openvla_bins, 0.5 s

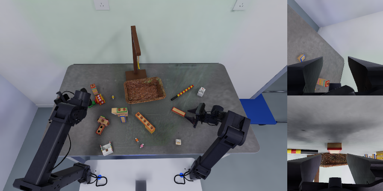R 300 130 1024, -75 -10 65, -51 71 -48, 49. L -393 53 721, -72 -10 68, -27 -87 -41, 46. Camera 955, 1 -56 -83

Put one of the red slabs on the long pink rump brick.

117 127 137 128 128 128 144 128 128 128 128 128 128 135
